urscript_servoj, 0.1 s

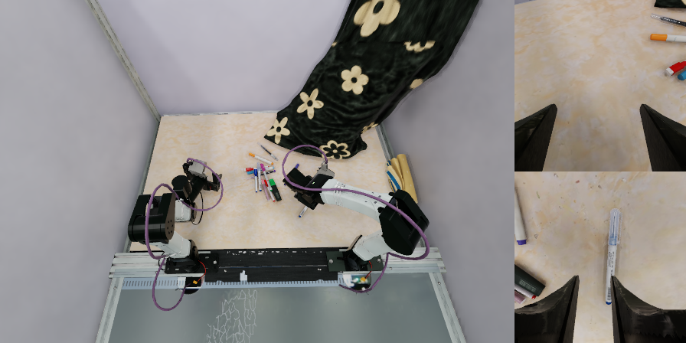R joints 46 84 52 -46 32 82, 233 -145 62, 48 -23 -85, -59 -80 -12, 36. L joints 2 91 15 64 23 6, 362 256 69, 91 -36 -19, -37 -93 -1, 95. Camera -159 27 963, 50 2 -87, -1 -100 -3
servoj([0.8108, 1.4675, 0.9054, -0.8011, 0.5545, 1.4293]) # right
rq_move(159) # right
servoj([0.0285, 1.5796, 0.2547, 1.1198, 0.4055, 0.1072]) # left
rq_move(1) # left

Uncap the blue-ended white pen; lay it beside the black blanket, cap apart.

servoj([0.8157, 1.4809, 0.9034, -0.8411, 0.5364, 1.4928]) # right
rq_move(161) # right
